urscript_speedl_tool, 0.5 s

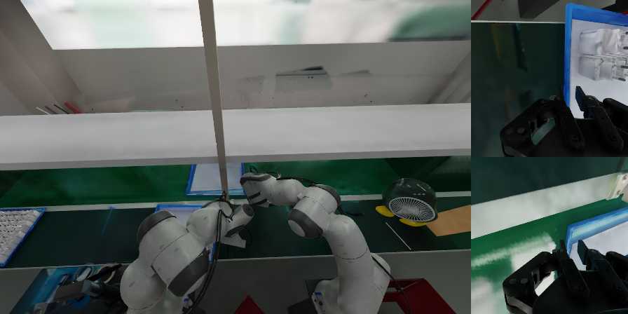R 73 1097 711, -39 82 43, -90 -43 0, 24. L -110 1091 394, -48 88 -5, -88 -48 4, 25. Camera 1142, -1 72 69, 100 1 0

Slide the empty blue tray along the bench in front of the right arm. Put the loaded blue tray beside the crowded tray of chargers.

speedl(in_tool([0.000, 0.009, 0.037, 0.00, 0.00, 0.00]), a=5) # right
rq_move(182) # right
speedl(in_tool([0.000, 0.008, 0.033, 0.00, 0.00, 0.00]), a=5) # left
rq_move(183) # left
